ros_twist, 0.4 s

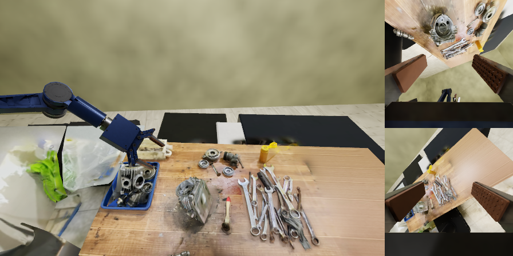R 249 -506 465, 56 -1 -83, -53 -77 -36, 75. L 430 116 288, -6 -73 -68, 89 -34 29, 75. Base. Camera 16 -4 734, 79 1 -62, 0 -100 -1

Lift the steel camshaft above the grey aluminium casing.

right_twist: {linear: {x: 0.000, y: 0.000, z: 0.000}, angular: {x: 0.00, y: 0.00, z: 0.00}}
right_gripper: {position: 0.075}
left_twist: {linear: {x: -0.008, y: -0.025, z: -0.033}, angular: {x: -0.04, y: 0.13, z: 0.09}}
left_gripper: {position: 0.075}
cmd_vel: {linear: {x: 0.000, y: 0.000}, angular: {z: 0.000}}
